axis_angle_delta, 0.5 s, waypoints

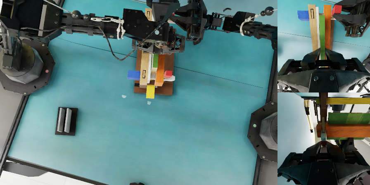R 265 -5 170, -19 97 18, -98 -18 -2, 15. L 138 16 173, 24 6 -97, 18 -98 -2, 15. Camera -206 -21 979, 23 6 -97, 26 -97 0

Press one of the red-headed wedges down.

right position: 0.0 -0.1 -4.0; rotation: -0.96 0.28 0.05 3.1; gripper: 0.0
left position: 0.0 0.0 0.0; gripper: 0.0
